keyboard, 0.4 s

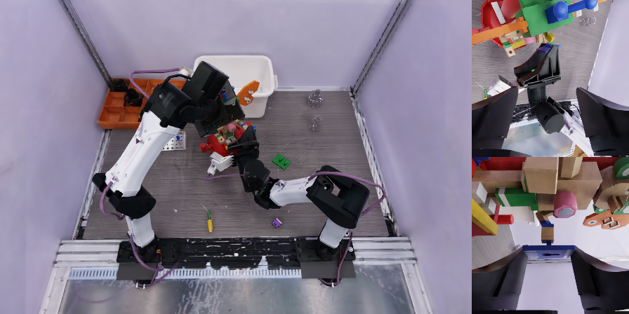R 45 755 517, -24 -4 97, -1 -100 -4, 62. L -21 605 458, 30 75 59, 85 -49 19, 86. Camera 968, 0 87 49, 100 0 0

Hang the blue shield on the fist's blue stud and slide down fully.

R> a1 w3 x15
